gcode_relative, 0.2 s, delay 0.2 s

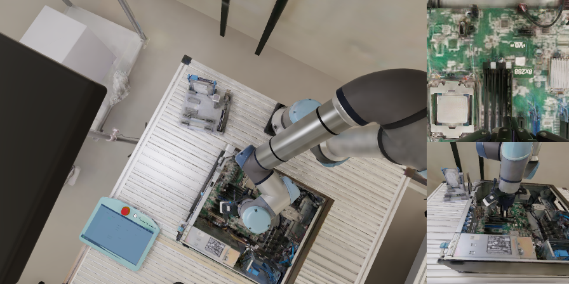R 401 -59 59, 0 -3 -100, 100 -6 0, 3. Camera 290 -248 1028, -7 -2 -100, -42 91 1

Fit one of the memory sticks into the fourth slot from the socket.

G91 G1 X-0.2 Y-0.3 Z-0.8 A0.8 B0.2 C0.0 S0.1
